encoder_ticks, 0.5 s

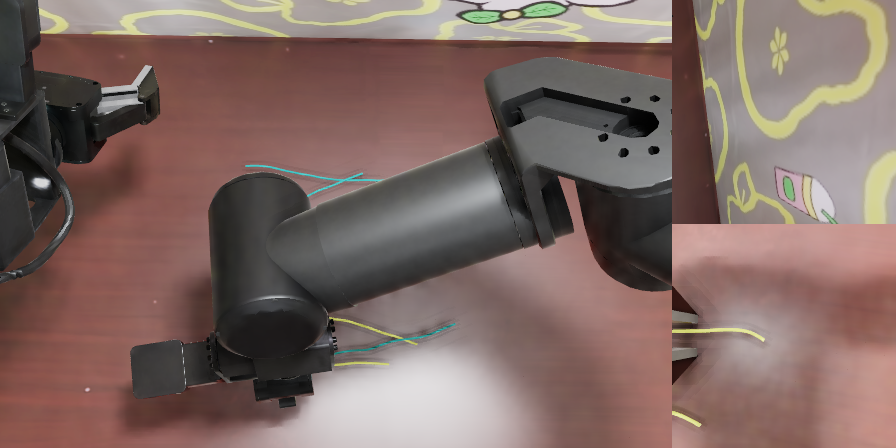R joints -75 0 112 -100 -91 71 -24, 211 52 20, 1 0 -100, 99 16 1, 18. L joints -1 13 5 -142 26 83 8, 462 223 218, 81 -12 -58, -15 -99 0, 107. Camera 135 3 842, 27 0 -96, 2 -100 1
1192,2048,3321,915,1016,2854,1773,18,2033,2197,2104,432,2344,2996,2144,107

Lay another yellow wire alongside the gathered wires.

1218,2041,3310,919,1051,2869,1787,0,2033,2197,2104,432,2344,2996,2144,107
